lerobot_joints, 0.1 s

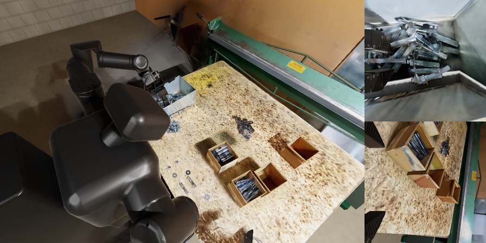R joints 42 -7 -62 -140 -14 38 70, 269 -443 123, 76 32 -57, 39 -92 0, 108. L joints -90 91 -100 -117 123 55 40, 362 370 42, 22 -2 -98, -10 -99 0, 31. Camera 14 -276 853, 35 48 -81, 81 -59 0
{"right_j1.pos": 42.2, "right_j2.pos": -7.0, "right_j3.pos": -61.7, "right_j4.pos": -140.2, "right_j5.pos": -13.9, "right_j6.pos": 38.2, "right_j7.pos": 69.5, "right_grip.pos": 100, "left_j1.pos": -90.0, "left_j2.pos": 90.6, "left_j3.pos": -100.1, "left_j4.pos": -116.9, "left_j5.pos": 122.9, "left_j6.pos": 54.7, "left_j7.pos": 40.1, "left_grip.pos": 29}

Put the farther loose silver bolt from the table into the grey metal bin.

{"right_j1.pos": 42.2, "right_j2.pos": -7.0, "right_j3.pos": -61.7, "right_j4.pos": -140.2, "right_j5.pos": -13.9, "right_j6.pos": 38.2, "right_j7.pos": 69.5, "right_grip.pos": 100, "left_j1.pos": -90.5, "left_j2.pos": 91.0, "left_j3.pos": -99.5, "left_j4.pos": -117.3, "left_j5.pos": 124.1, "left_j6.pos": 55.6, "left_j7.pos": 40.9, "left_grip.pos": 30}
